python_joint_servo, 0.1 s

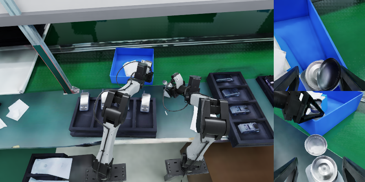R joints -12 102 52 13 -44 -28, 450 -189 105, 71 56 -43, 62 -79 1, 64. L joints -26 134 100 2 0 0, 584 -69 88, 77 -37 -53, -44 -90 0, 58. Camera -109 39 889, 56 -3 -83, -8 -100 -2
right.servo_j([-0.217, 1.787, 0.911, 0.233, -0.766, -0.487])
right.gripper.move(0.064)
left.servo_j([-0.452, 2.343, 1.753, 0.038, 0.006, 0.001])
left.gripper.move(0.058)

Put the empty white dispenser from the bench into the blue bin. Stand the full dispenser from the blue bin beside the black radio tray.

right.servo_j([-0.218, 1.799, 0.882, 0.238, -0.736, -0.464])
right.gripper.move(0.063)
left.servo_j([-0.452, 2.347, 1.759, 0.032, 0.006, 0.000])
left.gripper.move(0.059)
